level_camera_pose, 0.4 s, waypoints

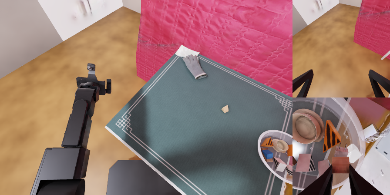R 695 610 34, 0 100 0, 97 0 -24, 28. L -237 519 393, -9 54 84, 99 14 1, 99. Base. Camera 667, 0 87 50, 100 -1 0
R674653259500600500597500476028 L441630348491554584599514501099 B500500500

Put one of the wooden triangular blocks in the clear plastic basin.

R674653259500600500597500475016
